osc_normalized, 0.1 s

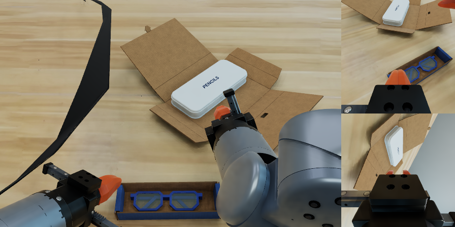R 292 -52 145, 88 3 -47, 43 38 82, 17. L 186 121 105, 73 -39 -56, -47 -88 0, 0. Camera -62 19 521, 69 4 -72, 4 -100 -1

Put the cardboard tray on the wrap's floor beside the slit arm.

[-0.004, 0.049, -0.079, 0.032, 0.120, -0.004, 0.63, 0.000, 0.000, 0.000, 0.000, 0.000, 0.000, 1.00]
